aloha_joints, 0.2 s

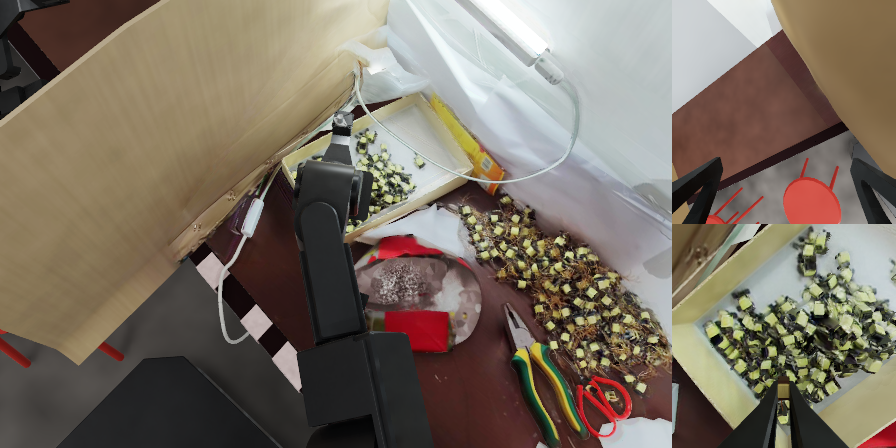R joints -44 -1 58 -67 -35 -20 71, 516 76 56, 32 20 -92, 53 -85 0, 9. L joints 85 -77 -71 137 74 19 -80, 342 287 376, 58 -3 -82, -54 -76 -36, 99. Camera 228 -173 845, 30 26 -92, 66 -75 0
[1.492, -1.349, -1.242, 2.398, 1.286, 0.337, -1.402, 0.99, -0.766, -0.018, 1.010, -1.162, -0.603, -0.352, 1.245, 0.09]

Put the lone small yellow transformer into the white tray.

[1.487, -1.348, -1.246, 2.405, 1.280, 0.345, -1.399, 0.99, -0.761, -0.023, 1.016, -1.137, -0.602, -0.344, 1.226, 0.03]
